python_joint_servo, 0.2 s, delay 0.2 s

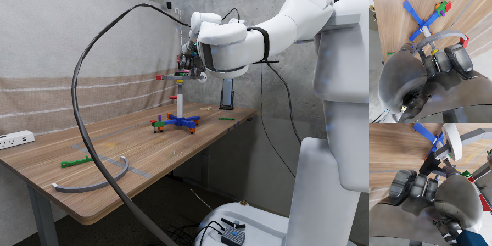R joints 25 -55 -72 -135 76 -75 -35, 535 -43 277, 4 44 -90, -91 39 16, 11, tips -45 -152 230, -43 -168 230, -20 -142 134, 1 -143 131, 21 -149 123. L joints 23 62 30 -142 21 18 -52, 456 51 277, 7 -3 -100, 92 -39 8, 5, tips -60 157 215, -60 171 216, -32 149 122, -11 151 120, 9 157 112. Camera -16 916 329, 50 -82 -27, -85 -52 0
right.servo_j([0.428, -0.964, -1.262, -2.350, 1.334, -1.303, -0.610])
right.gripper.move(0.011)
right.move_thumb(-0.045, -0.152, 0.230)
right.move_index(-0.043, -0.168, 0.230)
right.move_middle(-0.020, -0.142, 0.134)
right.move_ring(0.001, -0.143, 0.131)
right.move_little(0.021, -0.149, 0.123)
left.servo_j([0.403, 1.079, 0.529, -2.476, 0.374, 0.311, -0.912])
left.gripper.move(0.005)
left.move_thumb(-0.060, 0.157, 0.215)
left.move_index(-0.060, 0.171, 0.216)
left.move_middle(-0.032, 0.149, 0.122)
left.move_ring(-0.011, 0.151, 0.120)
left.move_little(0.009, 0.157, 0.112)

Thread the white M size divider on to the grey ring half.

right.servo_j([0.427, -0.965, -1.263, -2.354, 1.328, -1.297, -0.604])
right.gripper.move(0.000)
left.servo_j([0.432, 1.101, 0.510, -2.462, 0.360, 0.263, -0.854])
left.gripper.move(0.000)
left.move_index(-0.060, 0.171, 0.215)
